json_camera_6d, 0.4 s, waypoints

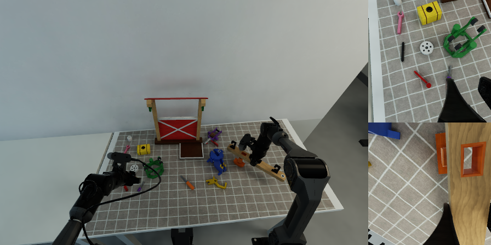R 345 187 920, 1 69 72, 62 -57 54, 36. L -228 219 777, 10 18 98, 98 13 -13, 34. Camera 889, 0 -67 -75
{"right": {"position": [0.345, 0.187, 0.920], "rotation": [-0.788, -0.443, 0.428, 0.616, -0.574, 0.540], "gripper": 0.036}, "left": {"position": [-0.228, 0.219, 0.777], "rotation": [0.152, -0.975, 0.162, 0.983, 0.132, -0.127], "gripper": 0.034}}

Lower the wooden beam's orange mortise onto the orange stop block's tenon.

{"right": {"position": [0.333, 0.181, 0.903], "rotation": [-0.791, -0.464, 0.399, 0.611, -0.600, 0.516], "gripper": 0.000}, "left": {"position": [-0.228, 0.218, 0.776], "rotation": [0.156, -0.974, 0.163, 0.983, 0.136, -0.124], "gripper": 0.033}}
